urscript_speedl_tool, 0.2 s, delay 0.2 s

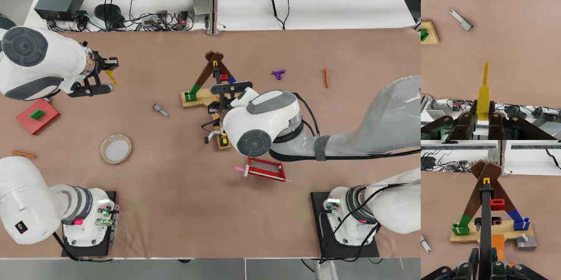R 41 652 395, -13 69 71, 99 1 17, 16. L -362 577 488, -5 82 56, -99 3 -14, 14. Camera 934, -1 94 35, 100 1 0

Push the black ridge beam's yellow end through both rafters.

speedl(in_tool([0.014, 0.002, 0.015, 0.00, 0.00, 0.00]), a=5) # right
rq_move(255) # right
speedl(in_tool([0.000, 0.000, 0.000, 0.00, 0.00, 0.00]), a=5) # left
rq_move(255) # left
